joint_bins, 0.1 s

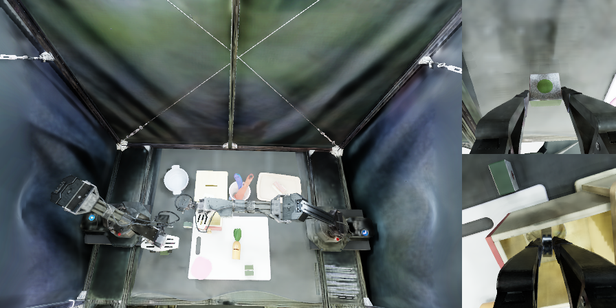R joints -4 45 -40 -2 75 12, 35 111 87, 3 16 -99, 97 -25 -1, 9. L joints -24 -14 55 -8 46 -109, -114 279 53, -10 0 -99, 1 -100 0, 37. Camera -212 11 1236, 44 -1 -90, 2 -100 2

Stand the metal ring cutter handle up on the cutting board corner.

128 127 120 128 137 128 0 128 128 128 128 128 128 100
